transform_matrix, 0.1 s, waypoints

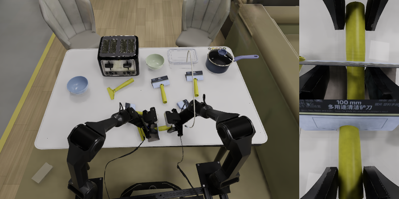R 281 -106 33, -6 51 -86, 100 8 -2, 27. L 285 -26 41, 4 -59 -81, -100 -7 0, 39. Camera -86 27 906, 54 -4 -84, -6 -100 0
right matrix: -0.062 0.996 -0.058 0.281 0.859 0.083 0.506 -0.106 0.509 -0.018 -0.861 0.033; gripper: 0.027
left matrix: 0.057 -0.998 0.036 0.285 -0.807 -0.067 -0.587 -0.026 0.588 0.004 -0.809 0.041; gripper: 0.039

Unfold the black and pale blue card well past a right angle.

right matrix: -0.050 0.997 -0.051 0.283 0.870 0.069 0.488 -0.112 0.490 -0.020 -0.871 0.027; gripper: 0.000
left matrix: 0.062 -0.998 0.032 0.281 -0.797 -0.068 -0.600 -0.027 0.601 0.012 -0.799 0.047; gripper: 0.040
